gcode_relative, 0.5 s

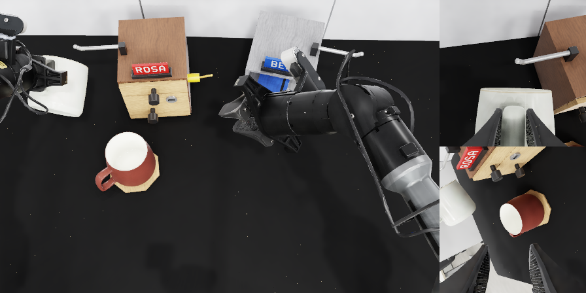R 347 -44 250, 31 66 -68, -38 -57 -73, 30. L 456 271 235, 65 -16 -74, -19 -98 5, 18. Camera 22 -14 884, 40 -1 -92, -2 -100 0

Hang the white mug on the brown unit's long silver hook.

T1 G91 G1 X0.0 Y0.0 Z0.0 A0.0 B0.0 C0.0 S30.2
T2 G91 G1 X53.1 Y11.5 Z-21.1 A1.4 B2.0 C6.3 S0.0
